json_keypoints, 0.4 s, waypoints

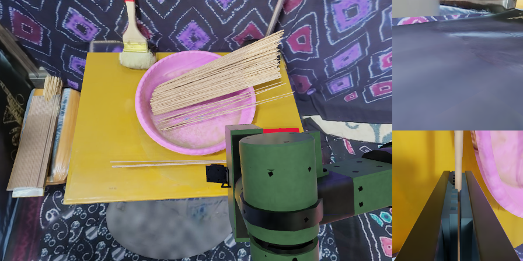R 403 -183 325, 51 -5 -86, 86 3 51, 2. L 453 382 598, 78 4 -62, -62 -2 -78, 86. Camera 267 -98 782, 41 -3 -91, -5 -100 2
{"right": {"points": [342.3, -177.3, 428.6, 394.2, -183.5, 320.0, 412.7, -182.9, 330.9]}, "left": {"points": [359.4, 377.8, 673.0, 420.4, 381.2, 556.9, 486.2, 383.0, 639.8]}}

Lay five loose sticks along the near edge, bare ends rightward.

{"right": {"points": [342.3, -173.8, 408.9, 395.0, -180.3, 300.8, 412.2, -179.8, 311.0]}, "left": {"points": [359.4, 378.0, 673.0, 420.3, 381.3, 556.9, 486.2, 383.1, 639.7]}}
